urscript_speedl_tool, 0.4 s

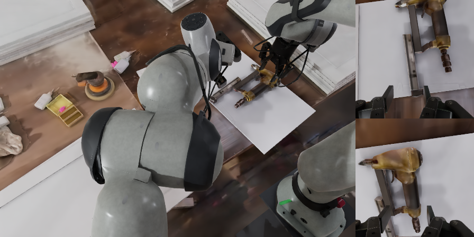R 336 836 671, -17 98 -11, 53 0 -85, 61. L 143 842 646, 30 94 16, 52 -1 -86, 51. Camera 962, 0 87 50, 100 0 0

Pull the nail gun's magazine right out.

speedl(in_tool([0.000, -0.001, 0.001, 0.00, 0.00, 0.00]), a=5) # right
rq_move(81) # right
speedl(in_tool([-0.003, -0.001, 0.000, 0.00, 0.00, 0.00]), a=5) # left
rq_move(105) # left
